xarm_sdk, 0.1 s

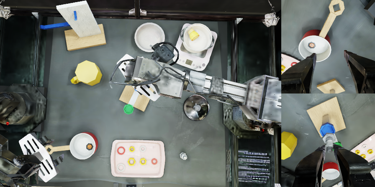R 89 -16 216, 0 -1 -100, -70 -72 1, 14. L -141 271 145, 2 -3 -100, 79 61 -1, 53. Camera 3 -17 860, 9 -1 -100, 3 -100 1
right.set_servo_cartesian([88.6, -16.3, 215.5, 179.6, -0.5, -44.3])
right.set_gripper_position(171)
left.set_servo_cartesian([-141.4, 271.0, 144.7, -179.5, 2.1, 127.6])
left.set_gripper_position(659)

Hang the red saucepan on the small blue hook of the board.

right.set_servo_cartesian([92.3, -16.3, 207.8, 180.2, 0.0, -44.5])
right.set_gripper_position(0)
left.set_servo_cartesian([-153.6, 313.8, 128.1, -182.0, -2.8, 108.0])
left.set_gripper_position(661)
